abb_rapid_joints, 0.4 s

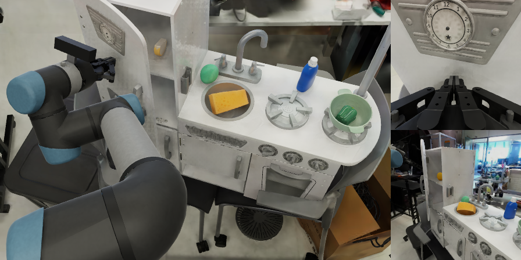R joints -154 -52 83 -169 -131 31, 733 321 346, 79 -35 -50, -41 -91 0, 1. Camera -8 61 1138, 57 3 -82, 6 -100 0
MoveAbsJ [-154.3,-52.2,83.3,-169.0,-131.2,30.7], vmax, fine, tool0;
g_MoveTo 1.2;

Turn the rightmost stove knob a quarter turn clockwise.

MoveAbsJ [-157.5,-52.2,83.8,-172.8,-126.4,25.5], vmax, fine, tool0;
g_MoveTo 0.0;
